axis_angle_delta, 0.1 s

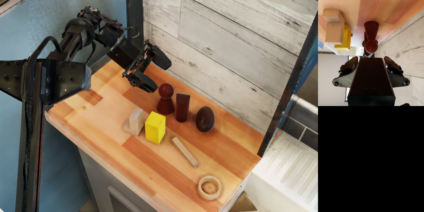R 395 166 94, 25 -80 -55, 95 30 -1, 54. Camera 38 -166 672, 43 40 -81, 68 -74 0

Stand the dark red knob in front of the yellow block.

position: 0.3 -1.0 -2.0; rotation: -0.77 -0.54 -0.35 1.4; gripper: 5.5
